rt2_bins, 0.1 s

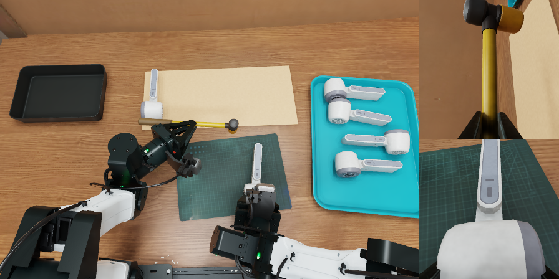R 192 -64 36, 79 -10 -61, -12 -99 0, 51. L 346 94 147, 66 -73 -18, -24 2 -97, 13. Camera 65 39 801, 35 2 -94, -1 -100 -2

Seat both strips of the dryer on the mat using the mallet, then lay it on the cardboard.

0 128 128 128 128 128 128 144 128 139 130 128 127 135 255
